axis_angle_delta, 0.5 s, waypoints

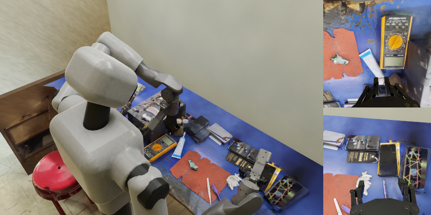R 464 -329 169, 77 22 -60, 26 -96 -1, 72. L 387 77 151, 0 0 -100, -5 100 0, 13. Camera -199 -504 1054, 50 55 -67, 74 -67 0

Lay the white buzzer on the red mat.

left position: -3.5 -10.8 -8.0; rotation: 0.01 0.05 -1.00 1.8; gripper: 0.6
